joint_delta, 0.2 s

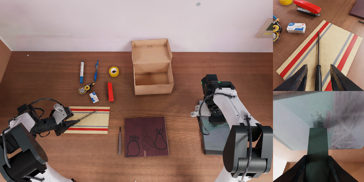R joints -1 110 80 -68 29 -78, 321 -331 97, -12 -48 -87, 98 -18 -4, 33. L joints 37 111 63 -46 51 95, 326 334 62, 44 -64 -63, -82 -57 0, 36. Camera 28 17 921, 46 3 -89, 2 -100 -2

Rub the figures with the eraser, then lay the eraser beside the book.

R514538449515739558467 L504513511495515507501
